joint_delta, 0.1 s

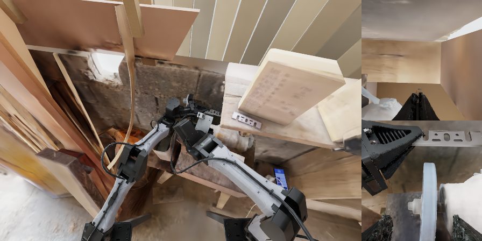R joints 40 105 89 -44 45 49, 409 -118 197, 73 -31 -60, -38 -92 2, 50. L joints -30 159 134 26 50 -93, 532 -155 169, 15 -99 2, 3 2 100, 4. Camera 110 -3 785, 50 -2 -87, -2 -100 1

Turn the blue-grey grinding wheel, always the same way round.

R498520505501531506501 L500504505490496498496
